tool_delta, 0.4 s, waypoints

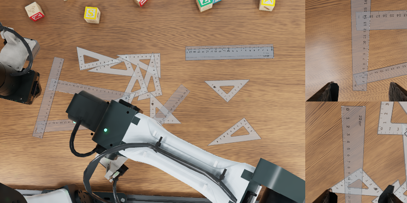R -110 767 39, 0 100 4, -76 -3 65, 46. L -355 732 130, 1 100 0, 97 -1 -24, 47. Camera 851, -11 99 13, 99 11 0

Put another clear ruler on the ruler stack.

R487493561500500499501 L500500500500500500501
